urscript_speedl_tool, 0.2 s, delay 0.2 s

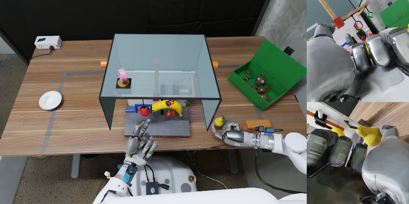R 301 806 373, -32 13 94, 95 7 32, 37, tips -64 -142 230, -63 -190 231, -28 -145 132, -7 -147 129, 13 -153 122. L -25 625 289, 48 -68 55, 49 73 48, 29, tips -67 148 218, -67 186 219, -33 152 123, -12 153 120, 8 160 113. Camera 868, 0 86 51, 100 0 0

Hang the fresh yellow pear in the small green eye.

speedl(in_tool([0.119, -0.158, -0.012, -0.21, -0.02, -0.04]), a=5) # right
rq_move(255) # right
set_thumb([0.000, 0.000, 0.000]) # right
set_index([0.000, 0.000, 0.000]) # right
set_middle([0.000, 0.000, 0.000]) # right
set_ring([0.000, 0.000, 0.000]) # right
set_little([0.000, 0.000, 0.000]) # right
speedl(in_tool([0.000, 0.000, 0.000, 0.00, 0.00, 0.00]), a=5) # left
rq_move(172) # left
set_thumb([0.000, 0.000, 0.000]) # left
set_index([0.000, 0.000, 0.000]) # left
set_middle([0.000, 0.000, 0.000]) # left
set_ring([0.000, 0.000, 0.000]) # left
set_little([0.000, 0.000, 0.000]) # left
